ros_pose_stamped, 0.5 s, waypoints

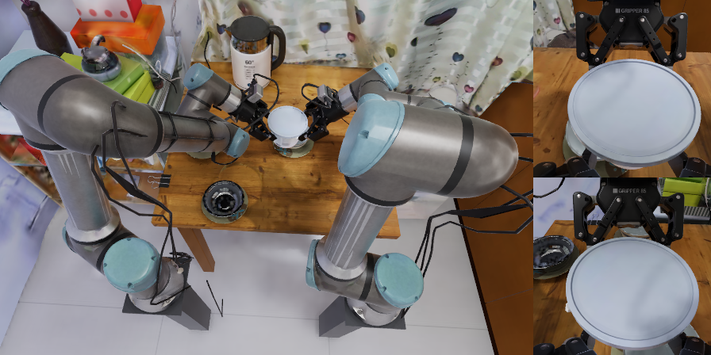R 484 -86 145, -4 69 -72, 100 6 0, 75. L 480 -3 145, 4 -69 -72, -100 -6 0, 75. Camera -198 -11 981, 51 2 -86, 5 -100 1
right_pose: {position: {x: 0.4843, y: -0.0859, z: 0.1452}, orientation: {x: -0.636, y: -0.676, z: -0.258, w: 0.271}}
right_gripper: {position: 0.0749}
left_pose: {position: {x: 0.4797, y: -0.0035, z: 0.1451}, orientation: {x: 0.676, y: -0.634, z: 0.273, w: 0.257}}
left_gripper: {position: 0.0747}

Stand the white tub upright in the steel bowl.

right_pose: {position: {x: 0.3277, y: 0.0498, z: 0.1195}, orientation: {x: -0.678, y: -0.632, z: -0.276, w: 0.253}}
right_gripper: {position: 0.0742}
left_pose: {position: {x: 0.3337, y: 0.1311, z: 0.1199}, orientation: {x: 0.633, y: -0.678, z: 0.253, w: 0.276}}
left_gripper: {position: 0.0746}
